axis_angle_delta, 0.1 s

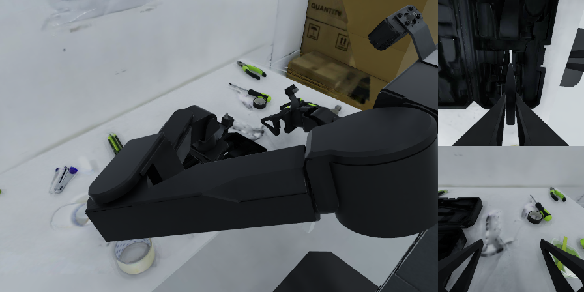R 439 -224 66, 93 1 -37, 1 -100 0, 99. L 414 88 72, 1 -18 -98, -100 -9 1, 15. Camera -56 514 708, 53 -52 -67, -70 -71 0

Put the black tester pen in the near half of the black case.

right position: -0.1 -0.2 -0.1
left position: 0.3 -1.6 -1.1; rotation: 0.05 0.01 -1.00 2.2; gripper: 0.0
